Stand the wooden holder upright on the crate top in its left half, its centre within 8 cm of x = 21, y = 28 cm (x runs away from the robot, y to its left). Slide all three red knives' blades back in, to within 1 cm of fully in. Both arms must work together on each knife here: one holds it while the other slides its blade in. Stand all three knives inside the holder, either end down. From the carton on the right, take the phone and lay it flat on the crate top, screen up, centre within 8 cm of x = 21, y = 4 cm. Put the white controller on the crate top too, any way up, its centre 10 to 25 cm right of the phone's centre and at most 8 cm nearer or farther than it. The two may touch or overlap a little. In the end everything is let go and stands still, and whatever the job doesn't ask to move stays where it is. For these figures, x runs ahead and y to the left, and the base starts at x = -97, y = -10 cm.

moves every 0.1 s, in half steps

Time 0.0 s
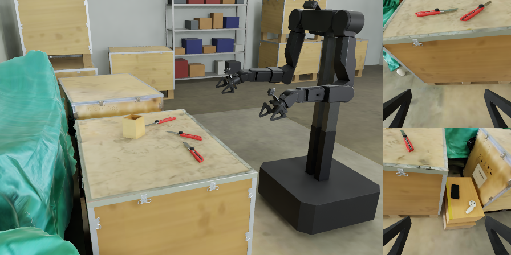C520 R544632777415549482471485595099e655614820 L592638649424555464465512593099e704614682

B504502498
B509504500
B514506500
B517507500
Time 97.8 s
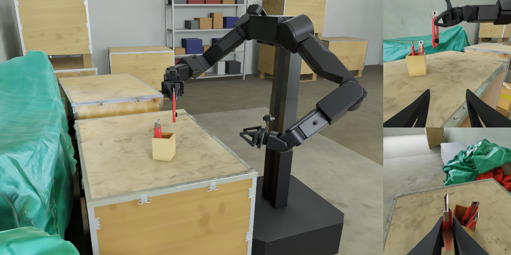C520 R481602606510534406401501490012e502578723 L554633587410490543543500590049e652582560

R506510494 L515506469
R506510494 L513506475
R506510494 L511506481
R506510494 L511506481
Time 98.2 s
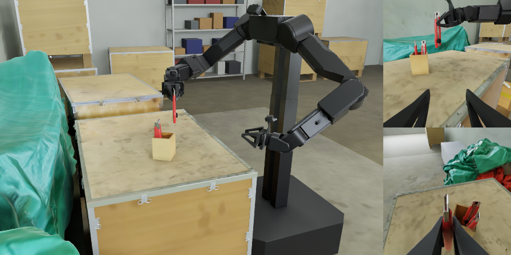C520 R481602606510534407401500489012e502578722 L555633584410490543543500590049e652580559

R503506497 L514506479
R500504500 L512506477
L511506481
L509506486
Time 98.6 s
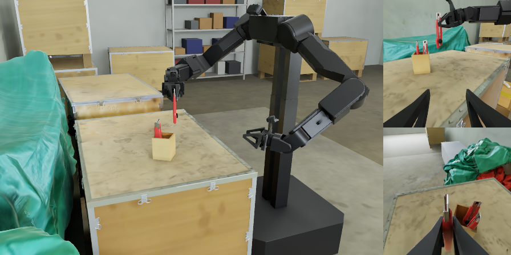C520 R481603605510534407401501489012e502578722 L557633582410490543543500590049e652579558

L508506490
L505506491
L505504491
L505504491
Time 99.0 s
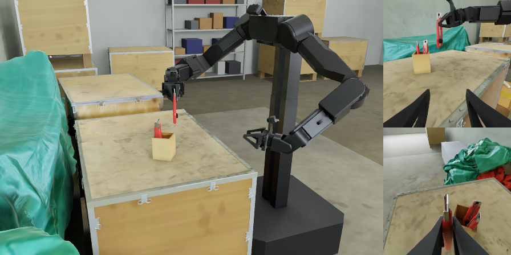C520 R481603605510535407401501489012e502578722 L557633582410491542543500590049e652579558

L505504493
L501504496
hold
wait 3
R495502490500508500490
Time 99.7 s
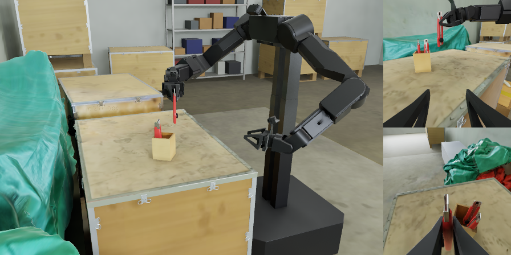C520 R481603605509535407400500491012e502578721 L557633581410491542542500591049e652578558

R490504480500514500490
R495502460498520499490
R493502449496528499490
R499502444495530496490
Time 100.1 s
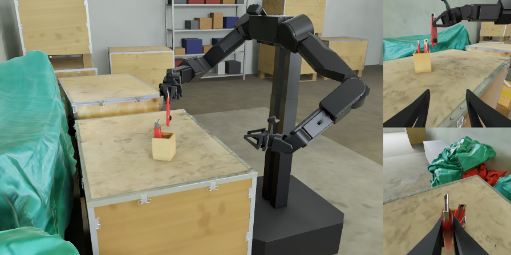C520 R474604598490536407401498510012e503581716 L557633581410491542542500591049e652578558

R501500443495528496490
R502496448495520496490
R501498456497514497490
R491508471499508497490
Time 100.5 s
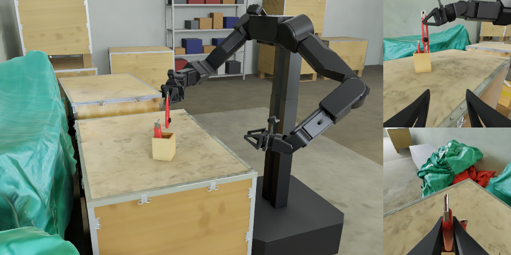C520 R474602588478534408403499523012e506584707 L557633581410491542542500591049e652578558

R484514479
R481512487
R486502486
R494496492
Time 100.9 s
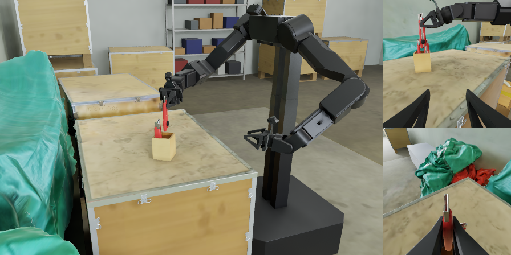C520 R472604586477534409403500524012e506583703 L557633581410491542542500591049e652578558

R498500495
R498506499
R498510499
R501520498
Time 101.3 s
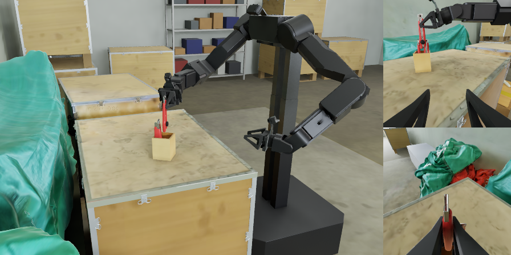C520 R471605586477534409403500524012e506583703 L557633581410491542542500591049e652578558

R503528499
R504536499
R508542501
R513550505
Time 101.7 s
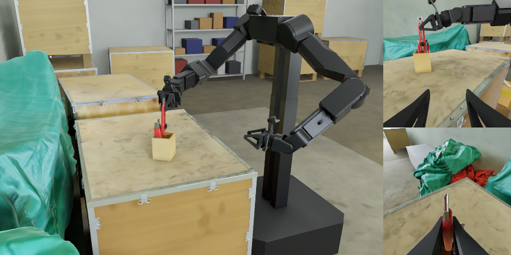C520 R470608585476532408403499525012e507583702 L557633581410491542542500591049e652578558

R521558507
R524568509
R521568507
R515566505
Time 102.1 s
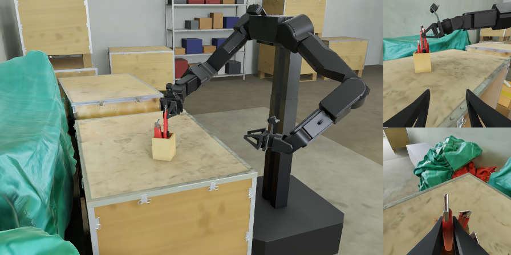C520 R472617586477532408403499524012e509586702 L557633581410491542542500591049e652578558

R512562502
R512550502
R512546502
R512542502
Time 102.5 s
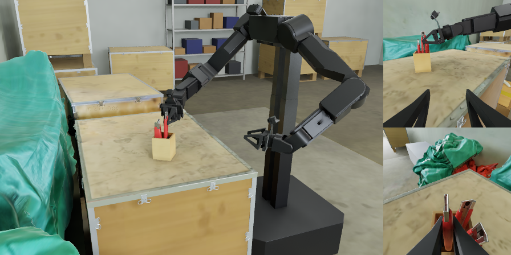C520 R472623587476533408403499524012e510587700 L557633581410491542542500591049e652578558

R511542500
R512534502
R509530503
R508528501
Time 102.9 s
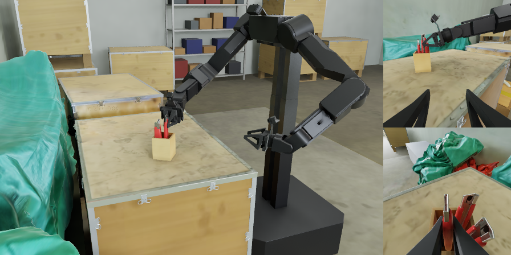C520 R472627587477533408403499524012e511587699 L557633581410491542542500591049e652578558

R504532501
R506526500
R502518501
R498514499
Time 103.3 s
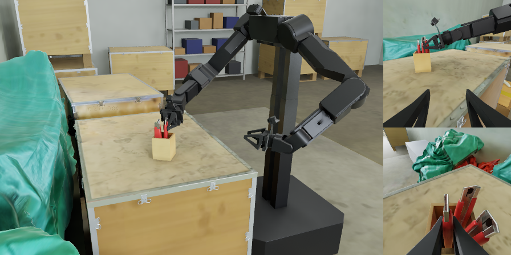C520 R472630587477533409403500524012e511587698 L557633581410491542542500591049e652578558

R501514498
R501508498
R501500496
R501500496
R503500497
R503500497
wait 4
R503500499500500500515
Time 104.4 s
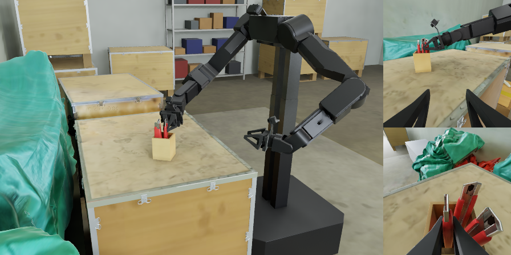C520 R472631587477534409403500525013e511586697 L557633581410491542542500591049e652578558

R503500499500500500515
R502502501500500500513
hold
R504500508
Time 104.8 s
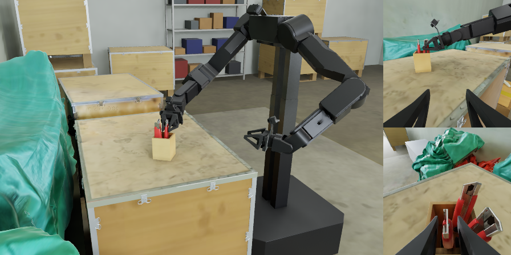C520 R472631586477534409403500525025e511587698 L557633581410491542542500591049e652578558

R505496515
R509486529
R509488548
R513486560
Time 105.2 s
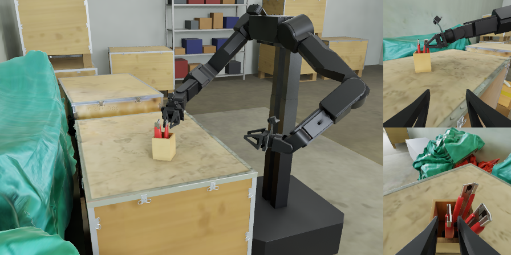C520 R474628591477535409403498524025e511588704 L557633581410491542542500591049e652578558

R515474560
R515468560497504497500
R513472566498508495500
R515484571498512493540
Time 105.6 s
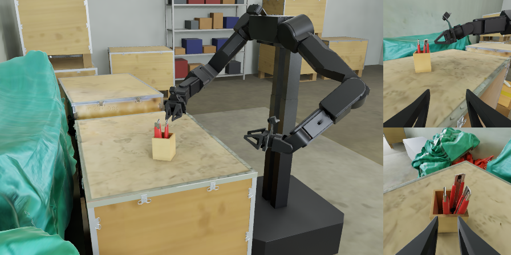C520 R475623603474537411404500528032e512592718 L557633581410491542542500591049e652578558

R513496577501516492540
R512500579503520492527
R510500578503520492508
R513498577501518492500
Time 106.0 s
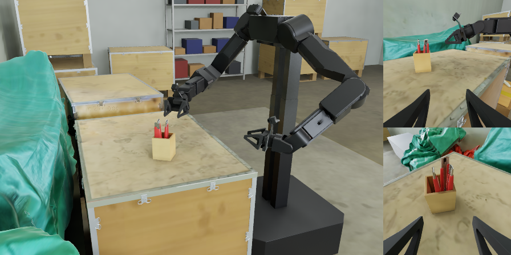C520 R476624618464542417409503541066e518597731 L557633581410491542542500591049e652578558

R508500579503520492500
R507502581503520492500
R510502578503520492500
R510504580503520492500
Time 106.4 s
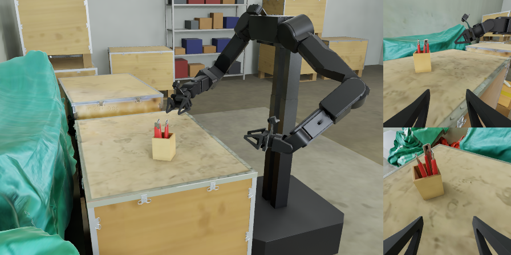C520 R477625632454547424416506554066e523599742 L557633581410491542542500591049e652578558

R510502580503520492500
R507504583505520493500
R507502581505520493500
R507502581505520493500
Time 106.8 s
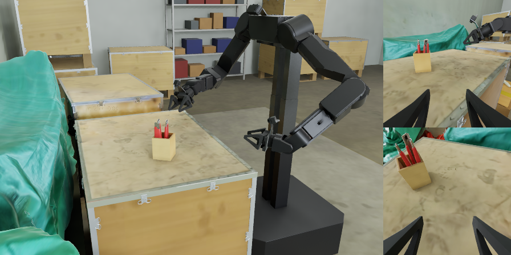C520 R478626647447552433425508566066e529600751 L557633581410491542542500591049e652578558

R508502579505520493500
R507504581506520494500
R507504581506520494500
R507504581505520493500
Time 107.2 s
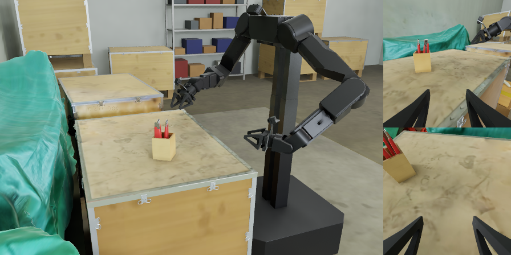C520 R479627662441558444436509576066e535600760 L557633581410491542542500591049e652578558

R507502581505520493500
R507504581506522494500
R507502581506520494500
R508504579505520493500
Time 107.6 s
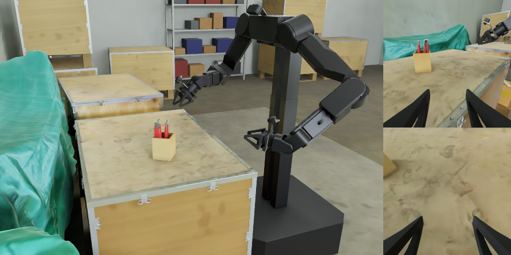C520 R480628676436563456448508585066e540599767 L557633581410491542542500591049e652578558

R507504583506522494500
R509506582507520492500
R510502580505520493500
R506502585506520494500e535490538
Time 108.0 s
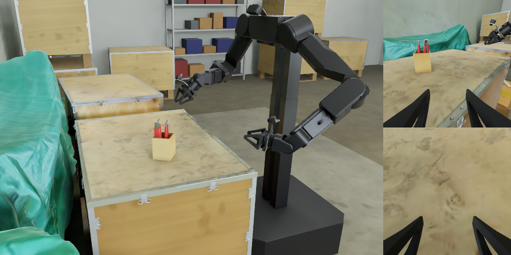C520 R481629691434568468462507592066e545596774 L557633581410491542542500591049e652578558

R507504581507520492500
R507504581506522494500
R505502580506520494500
R508502579506520494500
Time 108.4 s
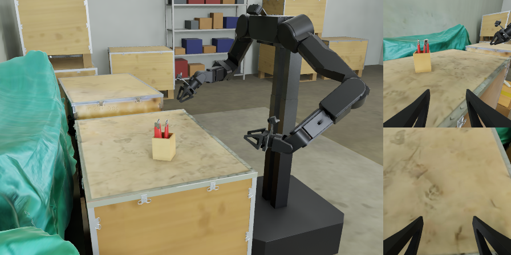C520 R482630706434572481476504597066e550594779 L557633581410491542542500591049e652578558

R506504572506518494500
R507502551504512495500
R504502544503510497500
R505502540501510496500
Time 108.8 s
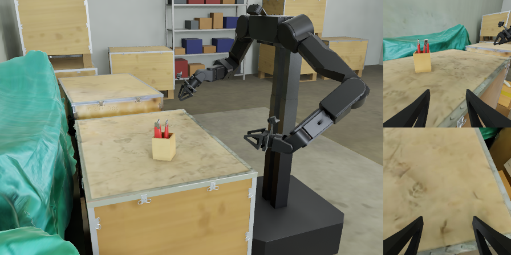C520 R483631715434574488485502599066e553592783 L557633581410491542542500591049e652578558

R506504538501508496500
R506502532503506497500
R503500527503506497500
R503498520
